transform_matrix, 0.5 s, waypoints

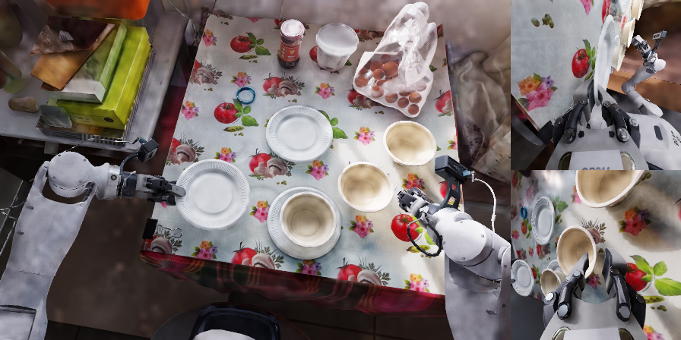R 498 -308 77, 64 27 -72, -14 -88 -45, 24. L 413 208 66, 17 -87 -47, 8 -46 88, 2. Camera 181 -11 845, 38 7 -92, 17 -99 0
right matrix: 0.752 -0.142 0.644 0.498 -0.394 -0.880 0.266 -0.308 0.529 -0.454 -0.717 0.077; gripper: 0.024
left matrix: 0.982 0.085 0.168 0.413 0.188 -0.462 -0.867 0.208 0.004 0.883 -0.469 0.066; gripper: 0.002

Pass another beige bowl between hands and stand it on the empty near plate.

right matrix: 0.749 -0.145 0.647 0.498 -0.399 -0.878 0.265 -0.308 0.529 -0.457 -0.715 0.077
left matrix: 0.995 0.046 0.092 0.401 0.103 -0.482 -0.870 0.206 0.004 0.875 -0.484 0.062; gripper: 0.000
